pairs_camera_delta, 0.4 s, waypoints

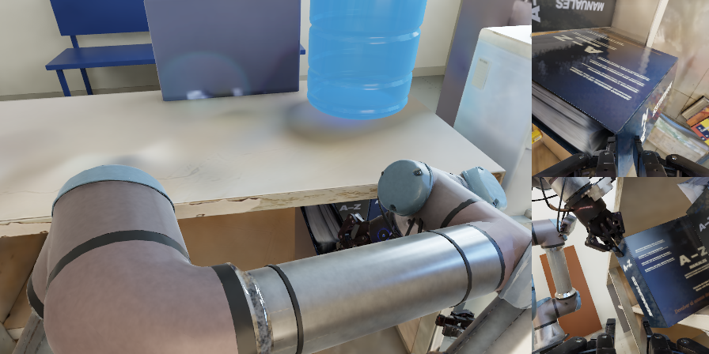R 383 317 788, -98 -18 -4, 0 -20 98, 28. L 146 166 748, -57 47 67, 32 88 -34, 20. Camera 774, -3 -83 -55

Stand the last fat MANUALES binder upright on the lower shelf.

R: position x=+1 y=+1 z=-1 rotation rx=+0.0 ry=+0.0 rz=-0.5 grip=-1 | L: position x=+8 y=-9 z=-5 rotation rx=+2.6 ry=-0.3 rz=+0.4 grip=+14
